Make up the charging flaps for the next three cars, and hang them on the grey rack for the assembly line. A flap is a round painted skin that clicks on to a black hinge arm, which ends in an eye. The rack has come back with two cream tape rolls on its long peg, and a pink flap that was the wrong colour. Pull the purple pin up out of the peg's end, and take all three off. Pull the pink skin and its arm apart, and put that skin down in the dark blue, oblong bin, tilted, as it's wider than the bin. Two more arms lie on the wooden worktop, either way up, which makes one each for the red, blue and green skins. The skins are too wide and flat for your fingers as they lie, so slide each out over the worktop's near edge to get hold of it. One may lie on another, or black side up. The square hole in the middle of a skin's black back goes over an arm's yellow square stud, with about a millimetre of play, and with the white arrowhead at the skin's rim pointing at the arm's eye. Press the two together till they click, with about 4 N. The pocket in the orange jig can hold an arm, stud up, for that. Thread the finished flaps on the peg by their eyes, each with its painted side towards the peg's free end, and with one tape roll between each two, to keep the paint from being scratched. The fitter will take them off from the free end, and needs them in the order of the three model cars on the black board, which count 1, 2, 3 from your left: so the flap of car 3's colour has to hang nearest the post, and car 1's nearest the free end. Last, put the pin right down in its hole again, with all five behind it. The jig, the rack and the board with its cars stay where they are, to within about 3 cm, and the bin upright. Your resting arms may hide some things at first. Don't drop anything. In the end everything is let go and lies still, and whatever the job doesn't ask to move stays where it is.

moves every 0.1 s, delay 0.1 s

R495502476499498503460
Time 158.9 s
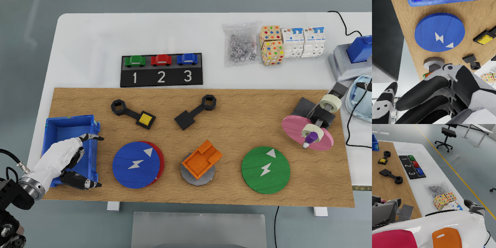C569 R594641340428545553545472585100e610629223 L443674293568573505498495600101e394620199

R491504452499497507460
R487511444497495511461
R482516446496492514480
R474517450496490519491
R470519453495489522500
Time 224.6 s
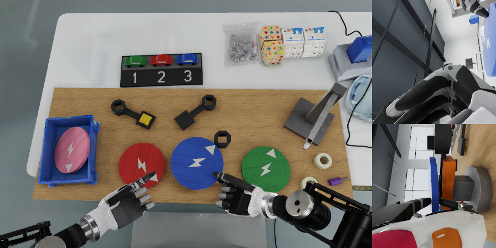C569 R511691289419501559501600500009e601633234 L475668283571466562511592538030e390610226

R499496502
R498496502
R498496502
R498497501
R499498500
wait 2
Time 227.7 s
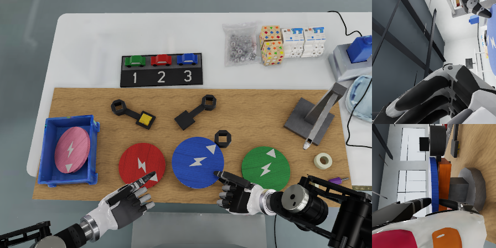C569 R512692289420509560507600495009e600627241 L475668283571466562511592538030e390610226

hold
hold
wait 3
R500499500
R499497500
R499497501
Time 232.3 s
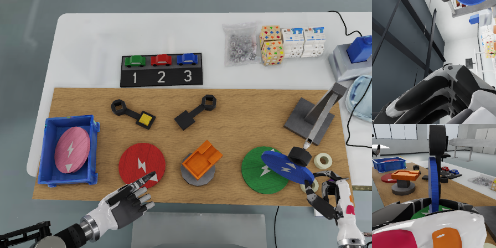C569 R567686285423516562562497578009e611632194 L475668283571466562511592538030e390610226

hold
hold
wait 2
R504499506
R508499511
R511499515500501500496
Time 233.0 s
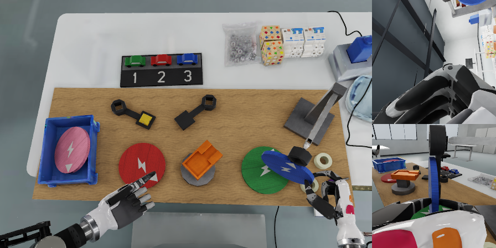C569 R568686286423516562562498578009e610633194 L475668283571466562511592538030e390610226

R511499515e496505499
R506499510e496505496
R502501502
hold
hold
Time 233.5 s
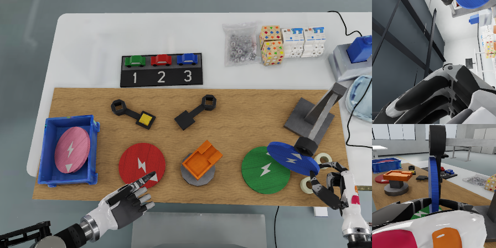C569 R571686291423516562563498578009e610634194 L475668283571466562511592538030e390610226

hold
R507500510
R514500521
R518498528
R518498528
R517497528e496505512
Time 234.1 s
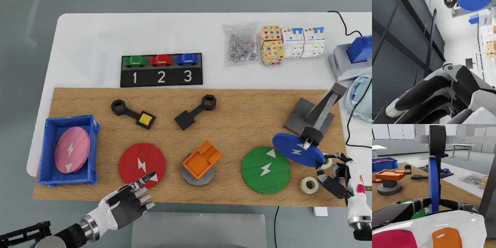C569 R577687298423517562562498578009e610634199 L475668283571466562511592538030e390610226

R517497528e496506513
R517498527
R517498527
R517497528
R517497528
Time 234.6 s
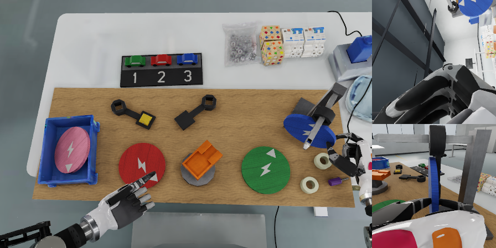C569 R585687311423517562562498578009e608636206 L475668283571466562511592538030e390610226

R513497522
R509497516
R504499509
R501501504
R499502501500501500524
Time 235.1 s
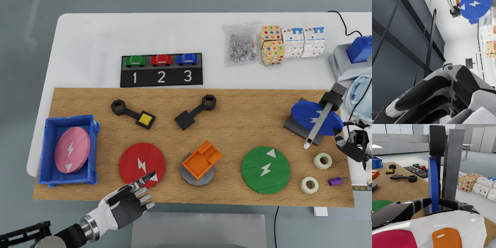C569 R590687318424517562563498578009e606637213 L475668283571466562511592538030e390610226

R499500501500501500524
R500500500500500500513
R500500500499500500505
hold
hold
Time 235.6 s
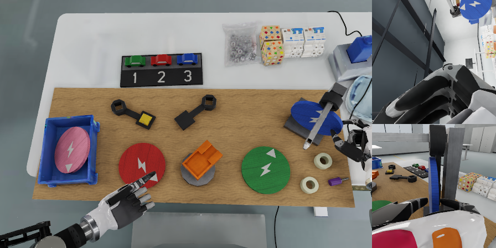C569 R590687319424517562563498577020e606637213 L475668283571466562511592538030e390610226

hold
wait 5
R511499490
R523497480501499499500
R520514469502494489528
R509531464502488479528
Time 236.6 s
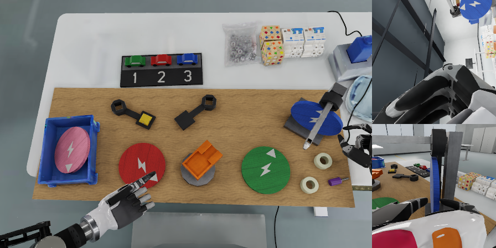C569 R595687313423519561561495579026e608635211 L475668283571466562511592538031e390610226

R501532470502485475527
R500523481503484473518
R499513490504483472510
R501508494504483471500
R502504497504483471500
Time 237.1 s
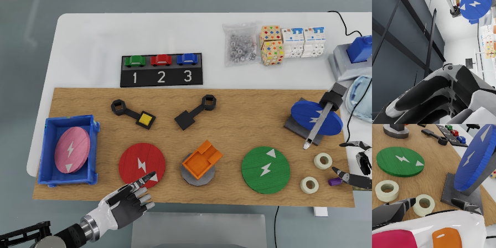C569 R595699302426553541528469591057e610634211 L475668283571466562511592538031e390610226

R501502498504483471500e507489504
R500500499504483472500e508488503
R501499500505483472500
R501500500504482471500
R500499501504482471500
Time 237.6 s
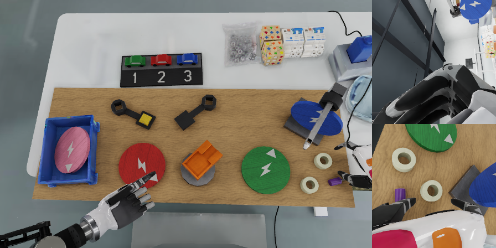C569 R596701300453585525478462590057e614627214 L475668283571466562511592538031e390610226

R500498501505482472500
R500498501505483472500
R500498501504483471500e505487501
R499498500504483472500e505488502
R500498501505483472500
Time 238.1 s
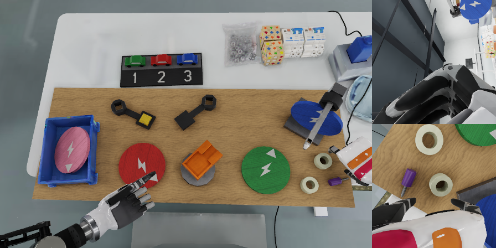C569 R596702299496597523435480573057e617619217 L475668283571466562511592538031e390610226

R500500499504482471500
R499498502503490484500
R500495504501497496500
R501498503
hold
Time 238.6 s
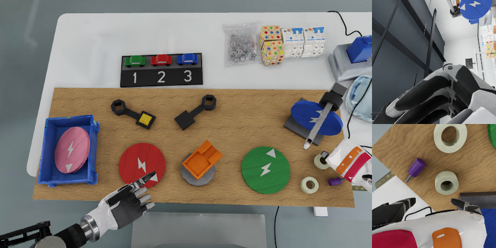C569 R596702299520594528419499559057e618613222 L475668283571466562511592538031e390610226

hold
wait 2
R488508501
R476515503
R479518505
R491518507
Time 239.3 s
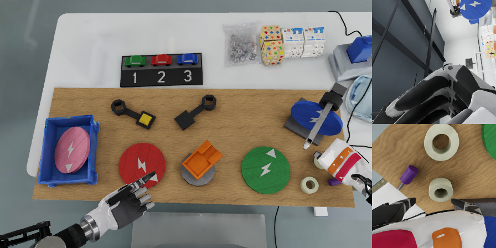C569 R591706300520594527420500559057e616615224 L475668283571466562511592538031e390610226

R500514505e491505516
R500510503e493500516
R500503505501499499460
R499500503501500499460
R499500500501500500462
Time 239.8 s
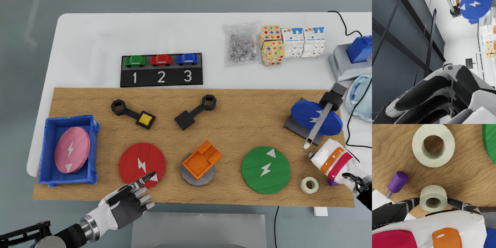C569 R591711302520594528419500559043e613618230 L475668283571466562511592538031e390610226

R500500500500500500463
R500500500500500500463
hold
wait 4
R499487499499501502490
R497474499499502503490
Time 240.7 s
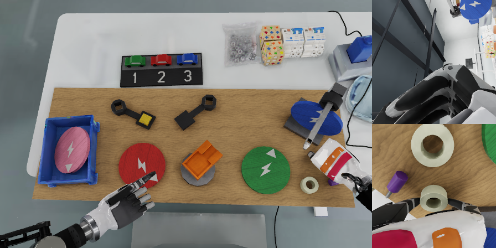C569 R590711301520594528419500559042e613617229 L475668283571466562511592538031e390610226

R491474497496508511490
R483481492492514518490
R478487487489517523490e505490495
R475490485488518525490e504494495
R474490486488518525490
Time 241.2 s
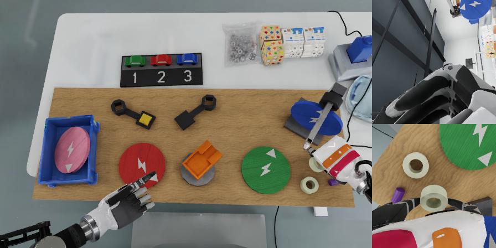C569 R582701297496599513437487576043e617611226 L475668283571466562511592538031e390610226

R474490486488518526490
R475491486487518526490
R475491486487518526490
R474489486486518525490
R475489486486518525490
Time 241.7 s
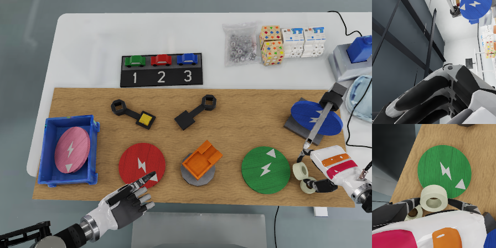C569 R568696291451587501474485595043e618611222 L475668283571466562511592538031e390610226

R475488488486517526490
R475488488485517526490
R475487489485517526490
R475486489485516526490
R476485490484516526490
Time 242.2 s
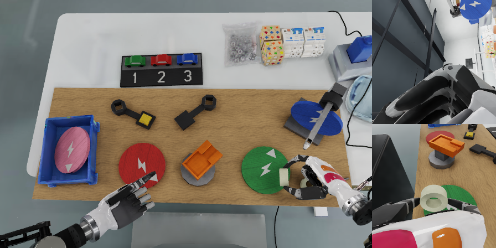C569 R555689286417556504510508599043e619613217 L475668283571466562511592538031e390610226

R477485492484516526490
R479484493485516527490
R481484494485516527490
R484484495485516527490
R486483496486516527490e497514482
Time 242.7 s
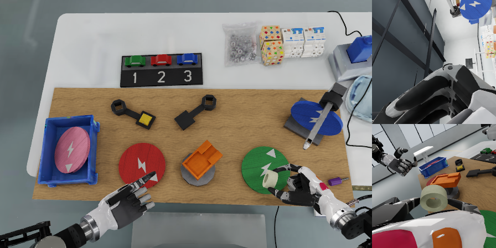C569 R545681283403514522526544586043e619618212 L475668283571466562511592538031e390610226

R489483498486516527490e496514481
R491483498485516528490
R494482500486516528490
R496482502486516527490
R499484502487516527490
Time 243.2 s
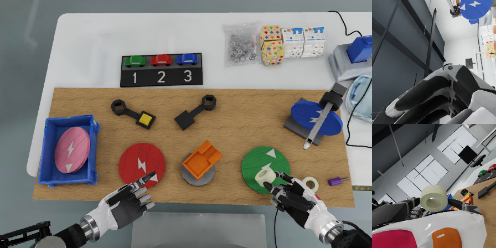C569 R541672283417477551518576563043e617623204 L475668283571466562511592538031e390610226

R500485502488516528490
R503489502488516528490
R505489502489517528490
R508492502489517529490
R509494502489517529490
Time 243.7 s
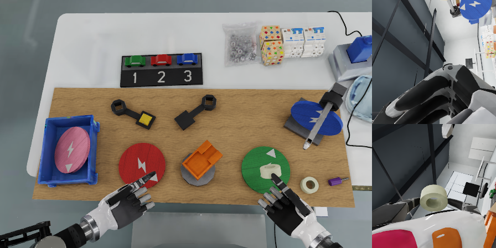C569 R542665284454458578490590543043e613629196 L475668283571466562511592538031e390610226

R513498502490518528490
R514499502491518528490e481516477
R515502501491518528490e480516477
R516503501491519529490
R517503503491517526490
